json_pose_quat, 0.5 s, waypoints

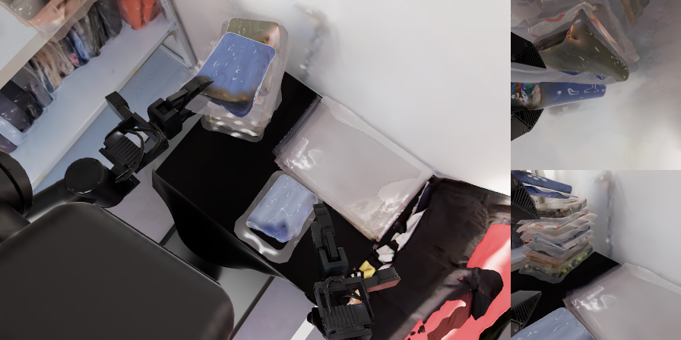R 308 -153 278, 61 63 -48, -34 -34 -88, 81. L 388 246 346, 96 -8 -27, 27 6 96, 38. Camera 194 -49 1044, 14 11 -98, 60 -80 0
{"right": {"position": [0.308, -0.153, 0.278], "rotation": [0.472, -0.798, 0.325, -0.189], "gripper": 0.081}, "left": {"position": [0.388, 0.246, 0.346], "rotation": [0.462, 0.564, 0.563, 0.391], "gripper": 0.038}}

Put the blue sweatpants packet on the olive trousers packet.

{"right": {"gripper": 0.082}, "left": {"position": [0.487, 0.273, 0.331], "rotation": [0.453, 0.536, 0.579, 0.414], "gripper": 0.026}}
